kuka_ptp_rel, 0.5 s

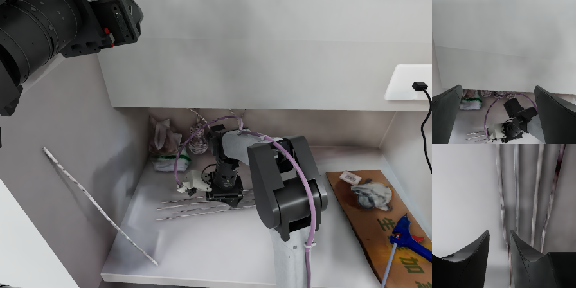R joints 20 113 83 -55 -5 -78, 362 -63 51, 5 12 -99, 99 14 6, 24. L joints -14 72 134 -59 -6 -12, 238 131 602, 99 -12 6, -13 -97 21, 87. Camera -163 -23 720, 76 1 -65, 1 -100 0

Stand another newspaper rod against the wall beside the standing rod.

R: PTP_REL {A1 -0.35, A2 3.05, A3 2.47, A4 -1.31, A5 2.91, A6 -1.45}
R: GRIP(24.4)
